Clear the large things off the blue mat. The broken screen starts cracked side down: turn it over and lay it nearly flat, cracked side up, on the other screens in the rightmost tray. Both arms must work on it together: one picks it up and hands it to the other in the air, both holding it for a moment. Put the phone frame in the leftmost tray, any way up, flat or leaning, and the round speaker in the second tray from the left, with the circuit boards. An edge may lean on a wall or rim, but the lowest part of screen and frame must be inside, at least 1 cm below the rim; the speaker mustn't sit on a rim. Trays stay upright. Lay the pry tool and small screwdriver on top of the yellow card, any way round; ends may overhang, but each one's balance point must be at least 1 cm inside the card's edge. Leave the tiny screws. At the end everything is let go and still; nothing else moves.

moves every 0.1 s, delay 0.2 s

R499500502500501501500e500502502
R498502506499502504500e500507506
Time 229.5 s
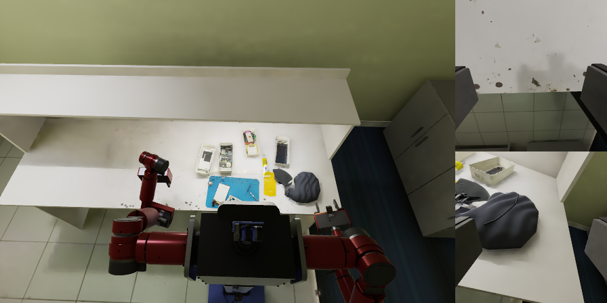C558 R622801359503537593596472508078e617770226 L408802386502600500600498497078e403780341

R494504512498503508500e500514513
R488504517497504510500e499520519
R480506520496504512500e499523524
R471507521494502515500e499526530
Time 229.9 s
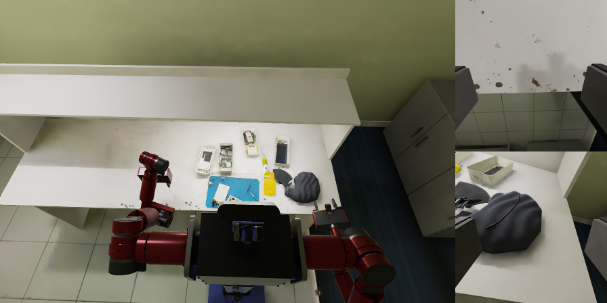C558 R620803363504541591598482504078e617774231 L408802386502600500600498497078e403780341

R463507520492500515500e498526533
R454506518491497515500e498525537
R449504514491494513500e498522538
R448503509490492510500e498520538
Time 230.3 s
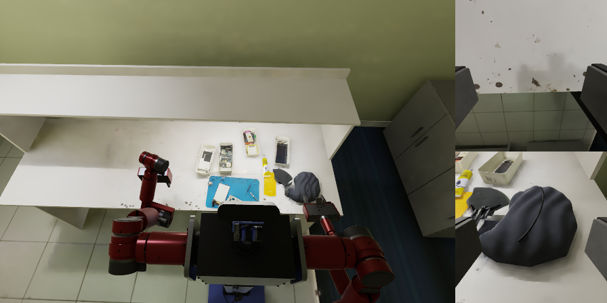C558 R604808371494552585600506504078e617784244 L408802386502600500600498497078e403780341

R448501504490490509500e498517538
R454499500492490506500e499513533
R463499497493491503500e499509528
R473498497495493502500e499507522
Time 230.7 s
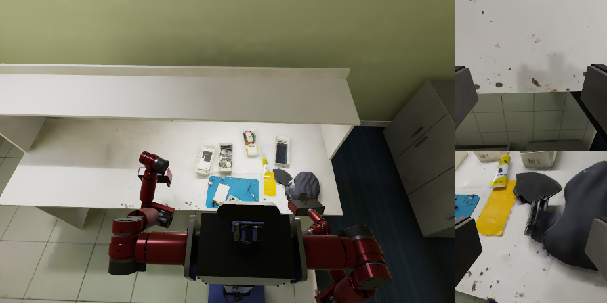C558 R583810373475563574597521515078e616791259 L408802386502600500600498497078e403780341

R484497499498495501500e499504513
R494499500e499501505
hold
hold
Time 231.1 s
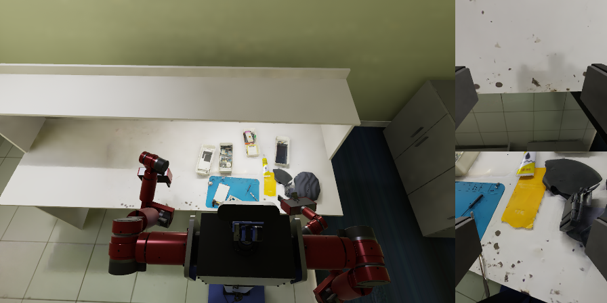C558 R575810372468566568595524521078e616794266 L408802386502600500600498497078e403780341

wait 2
R493504500498499500500e498502506
R474513499494494499500e493505521
R453522498489487497500e488507540
R442526496486482494500e484506556
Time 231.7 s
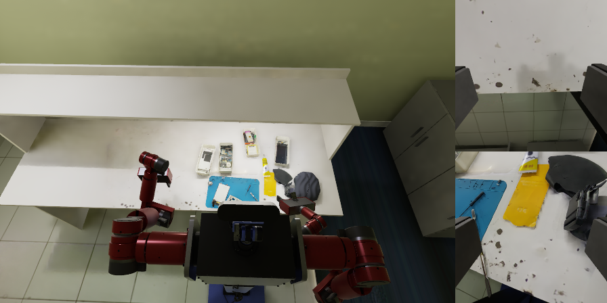C558 R570813371466569564594524524078e615794272 L408802386502600500600498497078e403780341

R443525494485480489500e481501565
R455521494487480484500e480494568
R472516496488481481500e481488565
R488509500491485481500e483484557
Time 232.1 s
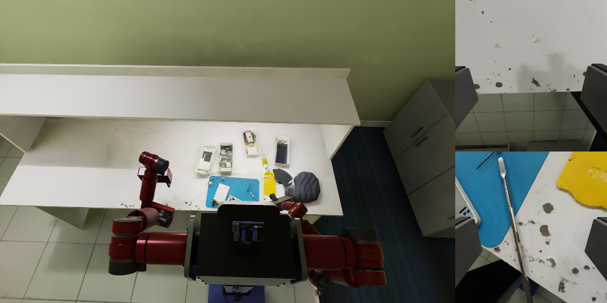C558 R547826367464587533587518545078e609794294 L408802386502600500600498497078e403780341

R497503502494489483500e486484544
R501500504497494489500e491489526
R500498503499498496500e497495510
R500499501
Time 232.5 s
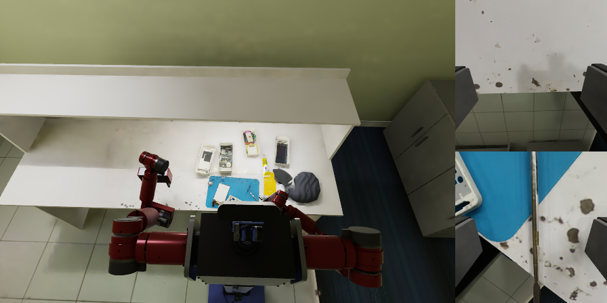C558 R544829367482597517581505559078e603790313 L408802386502600500600498497078e403780341

hold
hold
hold
R500501500500500500460
R500502500500499500460
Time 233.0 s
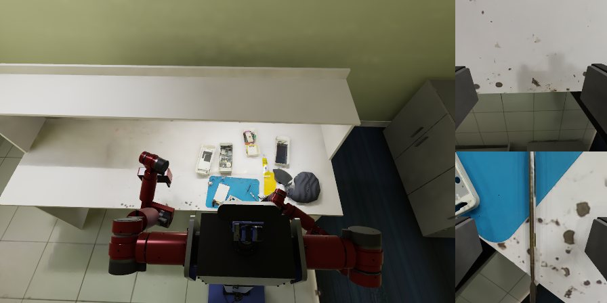C558 R544829367483597517581504559078e603789315 L408802386502600500600498497078e403780341

R500502500500499500460e512497510
R500502500500499500475e514496512
R503502502501499499487
R501503501501500500495
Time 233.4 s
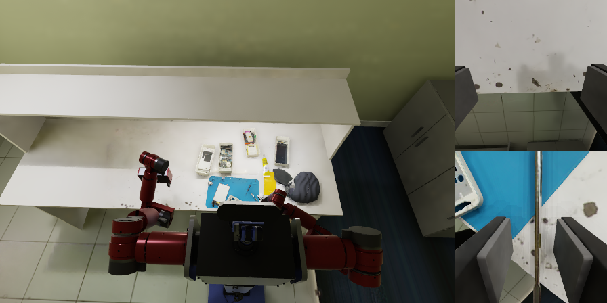C558 R544830367482597516580505560023e605788317 L408802386502600500600498497078e403780341

R500503500
R500503500e509496509
Re510495512
R503501502
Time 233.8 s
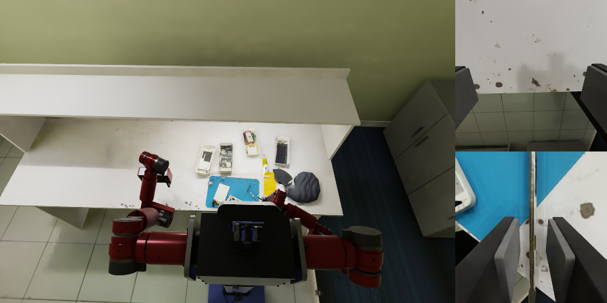C558 R544831366481597517580505560019e607788318 L408802386502600500600498497078e403780341

R501502500
hold
R500502500e505497507
R500502500e506496508
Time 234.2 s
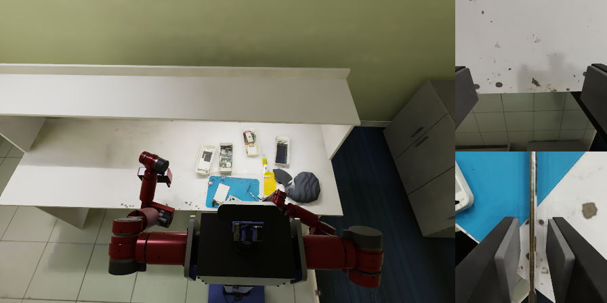C558 R544831367482597517580504560019e610787320 L408802386502600500600498497078e403780341

R502501502
R500501501
R500502500
hold
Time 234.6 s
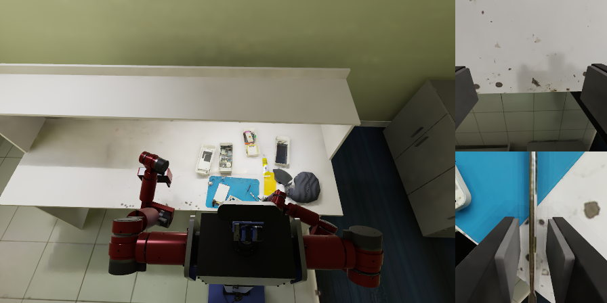C558 R544832367482597517580504560019e611786322 L408802386502600500600498497078e403780341

R500502500
R500502500e504497505
R500500500
R500500500
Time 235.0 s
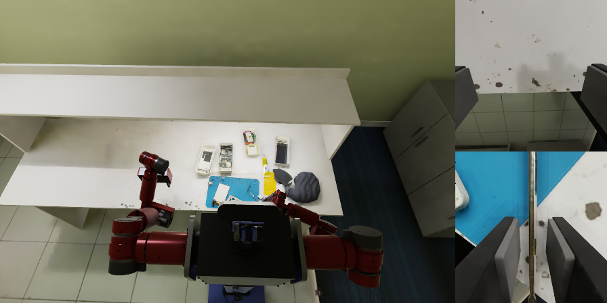C558 R544832367482597517580504560019e612786322 L408802386502600500600498497078e403780341

R500500499
R500499499
R500499500
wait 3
R500499500500500500482
R500500500500500500482
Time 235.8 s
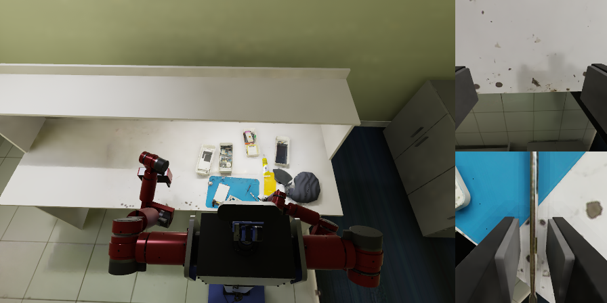C558 R544832367482597517580504560012e613785323 L408802386502600500600498497078e403780341

hold
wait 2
R500492500
R500485500
R503483506500508501497
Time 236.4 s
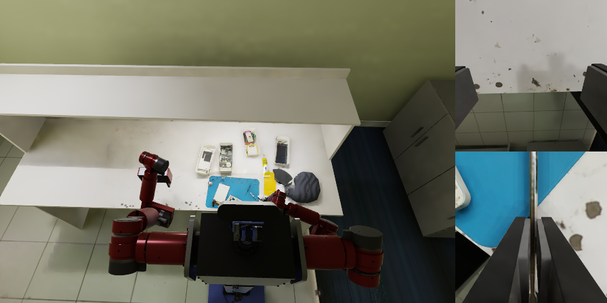C558 R544830366482597517580504560004e612785324 L408802386502600500600498497078e403780341

R507484511500516501497
R504491507500510500497
R500498501
hold
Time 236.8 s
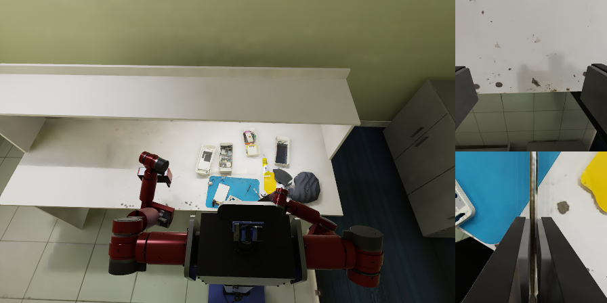C558 R546825369485597519588504548004e611784325 L408802386502600500600498497078e403780341

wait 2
R503502505500503500497e501500501
R510505516500513500497e502498503
R520509528499524500497e504497506
R527511534499530499497e504495507
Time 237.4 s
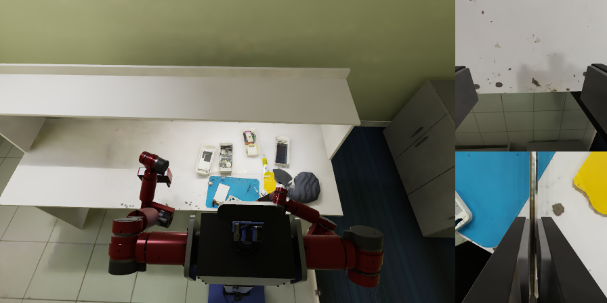C558 R548826372486597520592505540004e611784325 L408802386502600500600498497078e403780341

R529510535500531499497e504495508
R525508529501525500497e504496506
R517505518501516500497e503498504
R507502507500506500497e502499502
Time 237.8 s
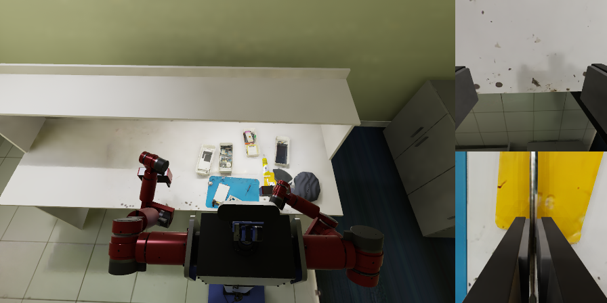C558 R560831386496597524600504497004e612782328 L408802386502600500600498497078e403780341

R502500502
hold
hold
hold
